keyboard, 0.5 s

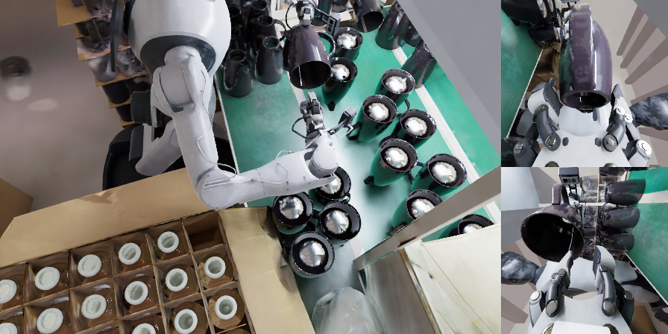R 196 823 662, -6 0 100, 0 100 0, 36. L 184 762 865, -11 0 -99, 0 -100 0, 90. Camera 1147, 0 89 45, 100 0 0

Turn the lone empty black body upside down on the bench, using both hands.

R> a3 w38 x1 L> x41
